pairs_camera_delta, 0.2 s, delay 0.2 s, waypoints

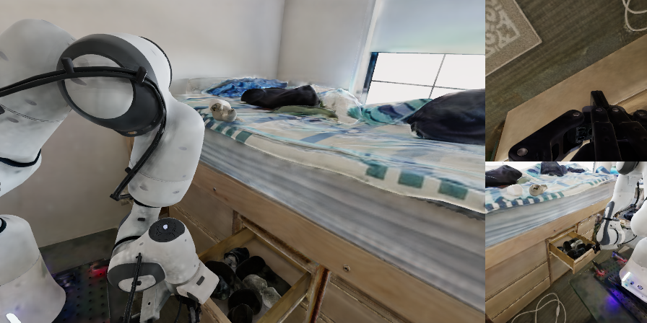R -127 430 669, 9 85 52, -23 -50 84, 0. Camera 176, 6 -92 -40

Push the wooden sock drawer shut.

position x=+5 y=+4 z=+0 rotation rx=-0.3 ry=-0.6 rz=-0.4 grip=+1
